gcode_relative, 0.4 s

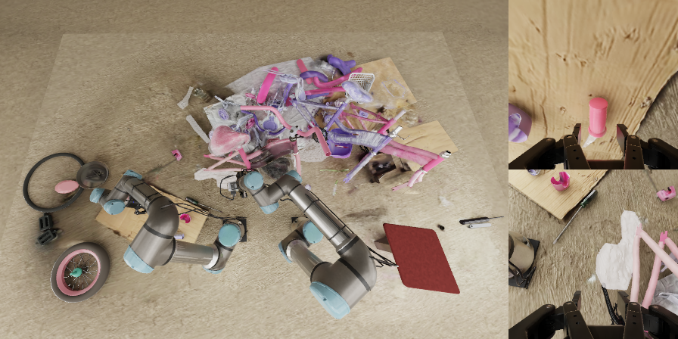R 261 175 233, 9 26 -96, 97 18 14, 54. L 177 731 65, -13 -48 -87, 97 -26 0, 52. Camera 94 113 1248, 25 -3 -97, -3 -100 2

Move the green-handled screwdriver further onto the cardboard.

T1 G91 G1 X0.0 Y0.0 Z0.0 A0.0 B0.0 C0.0 S54.2
T2 G91 G1 X0.1 Y-0.4 Z2.3 A0.0 B0.0 C0.0 S52.5
